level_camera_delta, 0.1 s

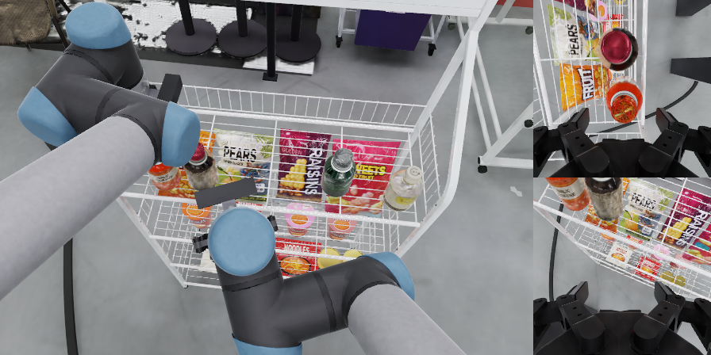R -63 691 256, -12 92 37, 96 0 29, 85. L -232 659 432, 0 100 0, -14 0 -99, 85. Camera 1071, -1 88 47, 100 1 0

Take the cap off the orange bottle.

R500500500500500500500 L499516499499500500496
